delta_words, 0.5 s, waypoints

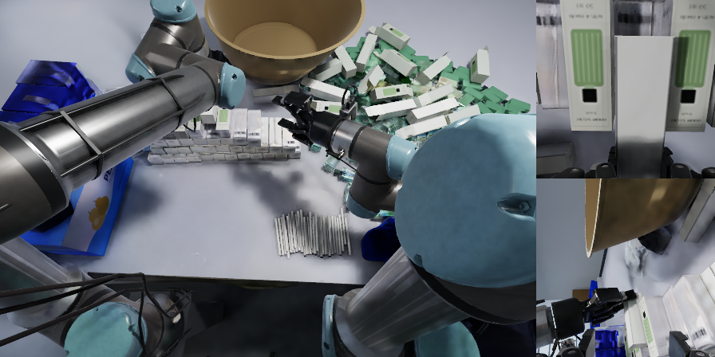R 19 511 423, -75 27 61, 20 96 -17, 68. L -182 584 568, 0 97 26, -100 0 0, 37. Camera 750, -2 91 42, 100 2 0

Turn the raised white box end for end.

R left 35 up 27 away 13 ccw 5 open 1 L up 61 near 20 tipnear 5 ccw 25 tipright 3 close 37
